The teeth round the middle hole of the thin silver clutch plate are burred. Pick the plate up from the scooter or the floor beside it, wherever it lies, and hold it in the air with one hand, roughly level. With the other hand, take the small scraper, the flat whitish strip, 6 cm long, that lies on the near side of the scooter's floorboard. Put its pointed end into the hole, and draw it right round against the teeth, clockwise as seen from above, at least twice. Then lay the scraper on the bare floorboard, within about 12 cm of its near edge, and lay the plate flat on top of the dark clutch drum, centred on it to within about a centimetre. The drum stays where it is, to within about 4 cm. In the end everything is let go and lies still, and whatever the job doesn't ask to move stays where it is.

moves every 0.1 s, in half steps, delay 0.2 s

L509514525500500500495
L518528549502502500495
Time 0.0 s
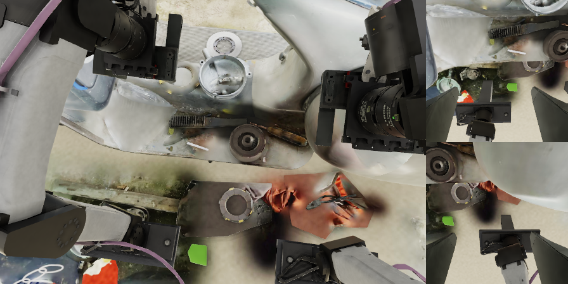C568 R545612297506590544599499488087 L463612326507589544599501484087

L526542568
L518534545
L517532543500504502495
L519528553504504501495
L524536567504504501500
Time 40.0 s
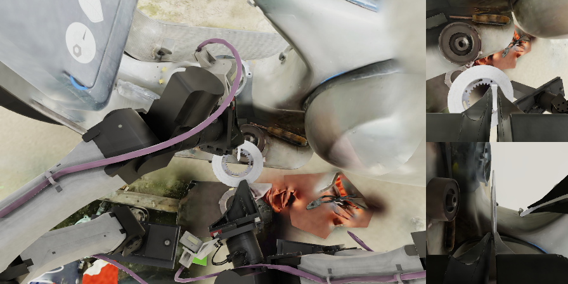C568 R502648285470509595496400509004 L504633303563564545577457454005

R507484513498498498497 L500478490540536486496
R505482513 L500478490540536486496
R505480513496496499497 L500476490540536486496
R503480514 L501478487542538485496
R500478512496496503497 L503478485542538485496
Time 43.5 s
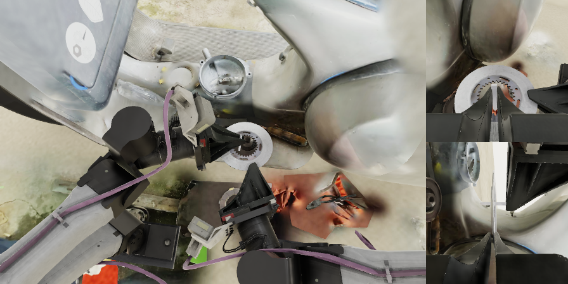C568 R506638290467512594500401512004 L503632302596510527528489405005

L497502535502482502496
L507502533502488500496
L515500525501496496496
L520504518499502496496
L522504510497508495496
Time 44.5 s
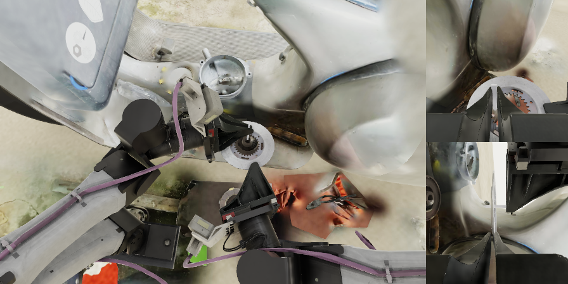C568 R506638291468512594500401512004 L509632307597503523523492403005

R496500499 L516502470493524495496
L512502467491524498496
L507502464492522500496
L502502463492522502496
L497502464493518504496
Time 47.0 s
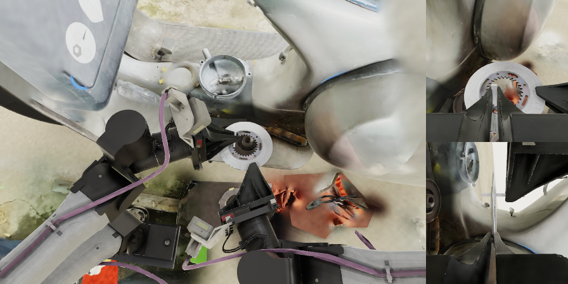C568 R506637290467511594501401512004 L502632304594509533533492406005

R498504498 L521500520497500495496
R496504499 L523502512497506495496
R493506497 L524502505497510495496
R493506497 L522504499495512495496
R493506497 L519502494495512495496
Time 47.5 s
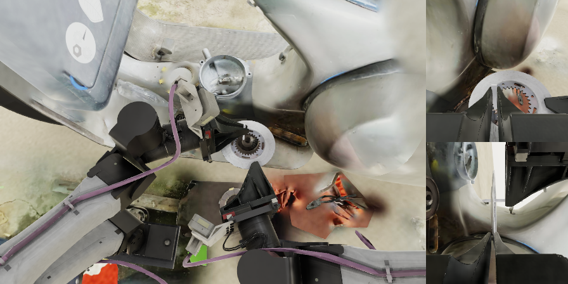C568 R507637291469511595501401512004 L507632307596505528528492404005

R493506497 L517502492495512495496
R493506497 L514502489493514497496
R494506499 L513504483493514497496
R496504499 L512500481493516497496
R496504499 L509498486493512497496
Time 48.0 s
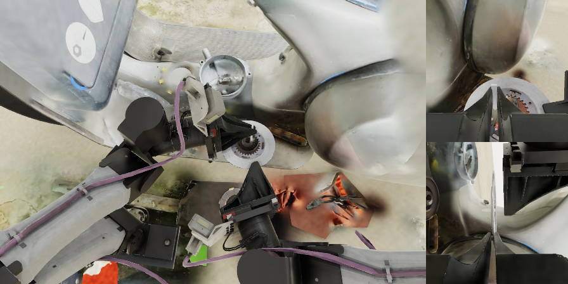C568 R506637291469511594501401512004 L510632306598502520520492402005

L506502491494508499496
L505498495494504499496
L504496497
L504496497
L504496499
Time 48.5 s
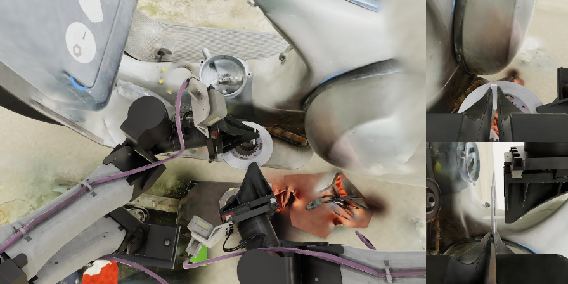C568 R506638291467512594500401513004 L511632305599502515515491401005

L502496500
L502496500
L502494500
L502494500
L502494500
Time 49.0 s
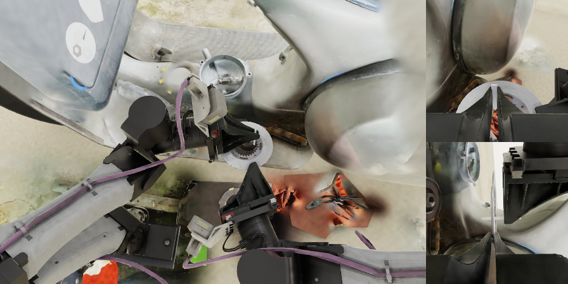C568 R506638291467512594500401513004 L511633304599502515515488402005

L502494502
L500494502
L500494502
L500496502
L500496500
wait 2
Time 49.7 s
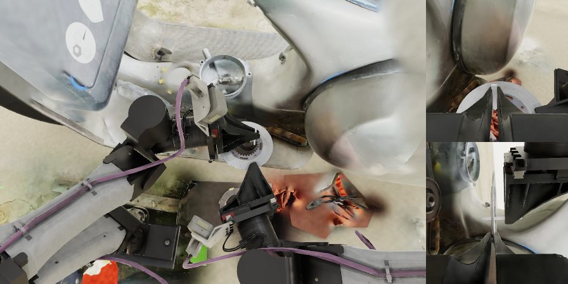C568 R506638291467512594500401513004 L511632305599502514515488402005

hold
L502498491502506498496
L506498480502514498496
L505500473500518498496
L501502467498520500496
L495500466498516502496
L491500465498514502496
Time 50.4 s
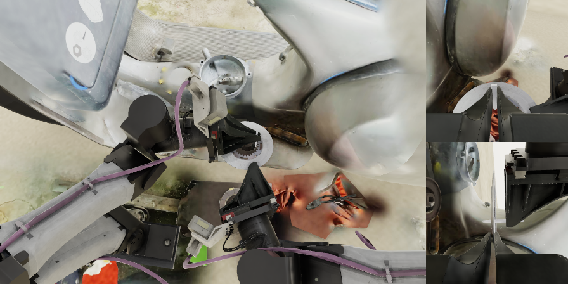C568 R506638291467512594500401512004 L511632301600502507507488401005

L486494470503508504496
L480494473503502504496
L478494482505496505496
L474494485507492505496
L474494491507486505496
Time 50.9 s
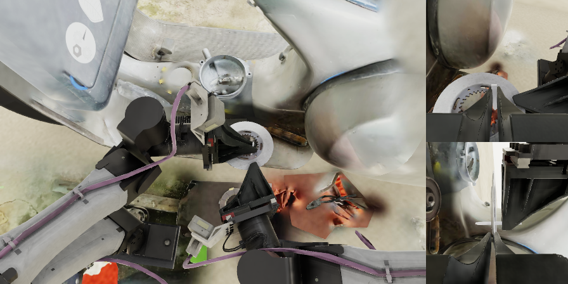C568 R506637290468512594500401512004 L508633297600506505506485401005

L473494497507484505496
L475496505507480505496
L475498509507478505496
R507500503 L477498517505478503496
R509498502 L480498523505476503496
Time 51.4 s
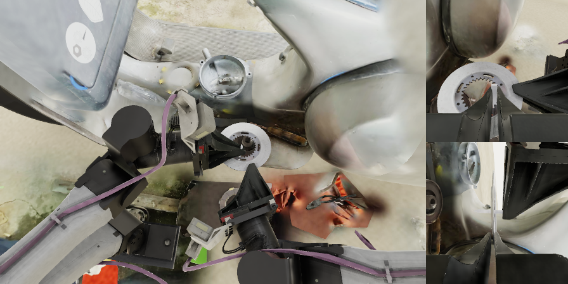C568 R505638290465512593500401513004 L503633297598511518520487403005

R509498502 L485500528505478503496
R507500503 L487500533504476501496
R507500503 L491500537504478501496
R507498503 L494500538504478501496
R504500501 L500500539506482499496
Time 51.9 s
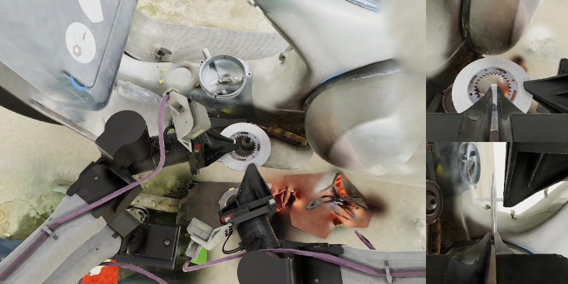C568 R505638290466512593500401513004 L501632300595513530531488406005

L505498542505484497496
L508504539504488497496
L513508534502492498496
R496502499 L516506527502498498496
R494502499 L519508521499502496496
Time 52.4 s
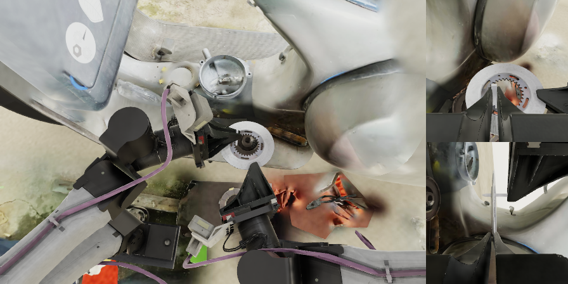C568 R506637291468511594500401512004 L503631305594508533534491406005

R493502497 L523504512501508494496
R491500498 L524502505501510494496
R491500498 L522504496499514494496
R491500498 L521504492499518494496
R491500498 L519504484499522494496
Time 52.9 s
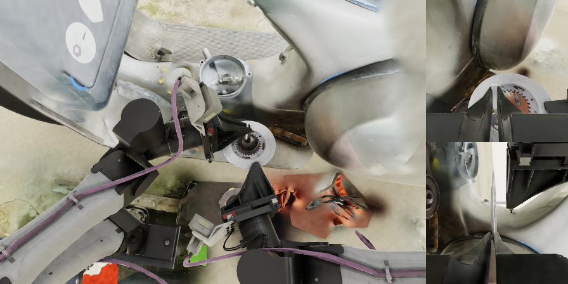C568 R507637291469511595500401512004 L508632307596505527527490404005

R491500498 L519506476499524496496
R491500498 L514504470497524496496
R494500499 L510504467497524496496
L505502464498524498496
L501504463498522500496
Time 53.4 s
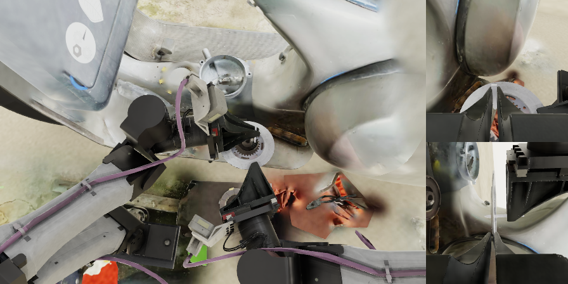C568 R506638291468512594500401512004 L512631304599501514514490401005

L495504464496518503496
L491504465497514505496
L485498468501508504496
L482494471505504503496
L477494478507498505496
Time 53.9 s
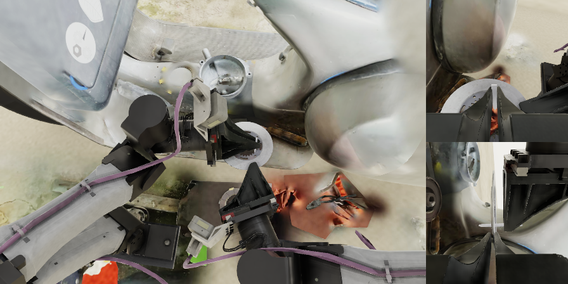C568 R506638291467512594500401513004 L510632298600504504505485401005

L474496483507492505496
L474494491507488505496
L473496497507484505496
R504498501 L476498503505482505496
R506498501 L478498504505484503496
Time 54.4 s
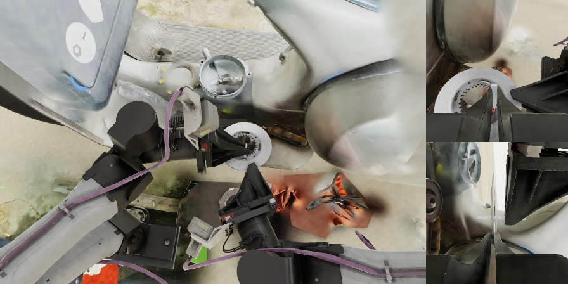C568 R505638290465512593500401513004 L505632297599510514515487402005

R506498501 L483498508505484503496
R509498502 L486500511504484501496
R509498502502506500497 L487500515504484501496
R509498502 L487502515502484502496
R506498501 L490506512501488504496
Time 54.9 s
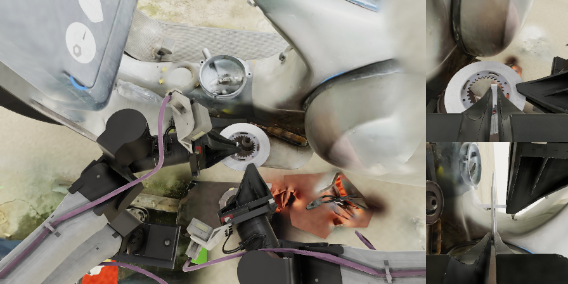C568 R505638290465512593500401513004 L502631298597511523525489404005

R506498501 L494506509500492502496
R507498503 L495504507502494502496
R507498503 L495504507
R506498501 L495504507
R506498501 L497504505
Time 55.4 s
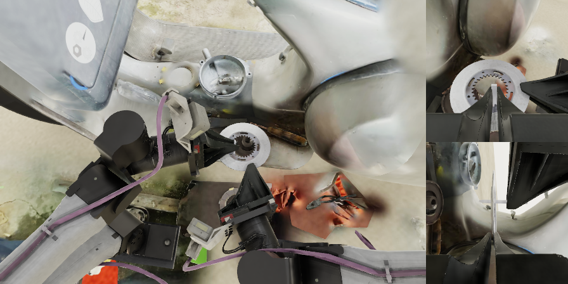C568 R505638290465512593500401513004 L501632299596512526527489404005

R506498501 L496504503
R506498501 L496504503
R506498501 L498506502
R504498501 L500506500
R504498501 L500506500
R504498501 L500506500
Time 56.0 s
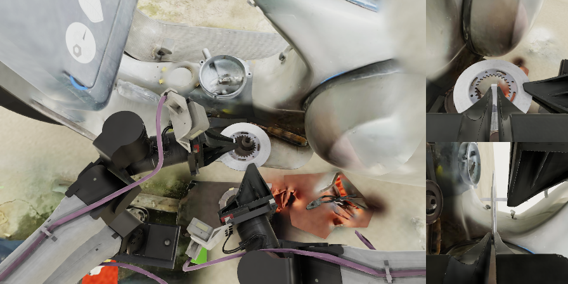C568 R505638290465512593500401513004 L501631299595511528529490405005

R504498501 L500506500
R504498501 L500506498
R504498501 L500506498
R504498501 L500506498
L500506498
L500506498
L504504509498498498496
L510502520499496496496
L514488520500498492496
R496502501 L518482517498500490496
R489504498498494500497 L515464513500502488496
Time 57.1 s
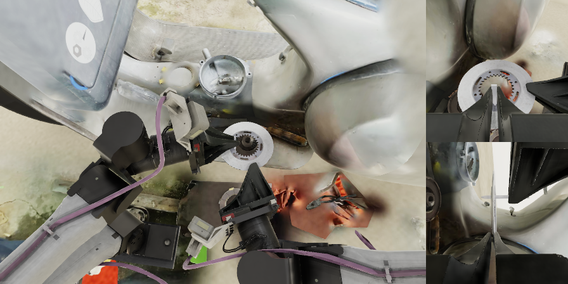C568 R507637290469511595500401511004 L502630301596508528529492404005

R485504499496490501497 L513448512499502486496
R481504498496488501497 L511442522498502498496
R479506496496488501497 L511434532498504509496
R476506495496486501497 L509436545499504523496
R479504496496488503497 L508444549502508530496
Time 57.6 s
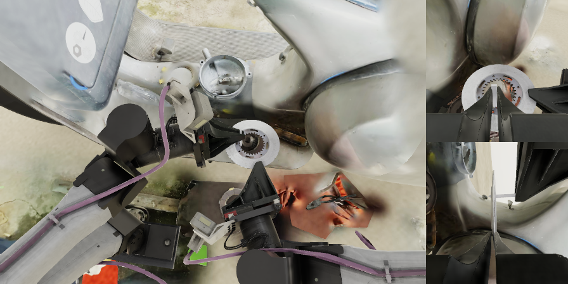C568 R508637291472510595500401511004 L504626305595513528530487405005

R481502496496488503497 L502458549507510533496
R485502497498492500497 L496472548509512535496
R491502498 L486488542511512534496
R495500497 L480500541513514534496
L476514540511512534496
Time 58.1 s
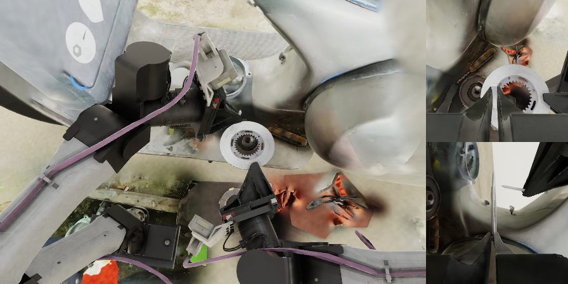C568 R506638291468512594500401512004 L502626312588542522531486406005

L475518546512512536496
L473522548510510539496
L472524553510510539496
L472526553510508539496
L470528553509508541496
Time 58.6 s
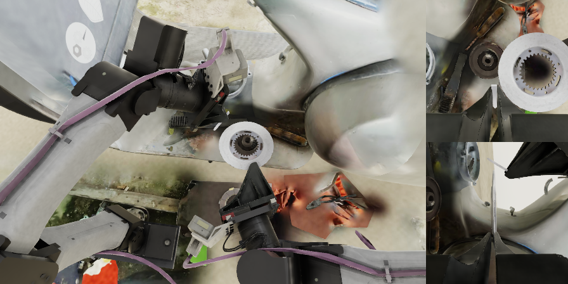C568 R506638291468512594500401512004 L495635315573567513527489404005

L463538550507506542496
L459548547507506542496
L455556540506506538496
L452558534503506536496
L453556528502504530496
